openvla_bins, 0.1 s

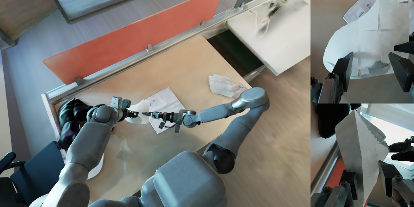R -73 62 975, -98 -14 16, -17 4 -99, 32. L -132 54 935, 28 -2 96, 95 18 -27, 52. Camera 1155, 0 -39 -92

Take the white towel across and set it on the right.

137 120 128 123 131 133 0 118 135 122 128 128 134 177
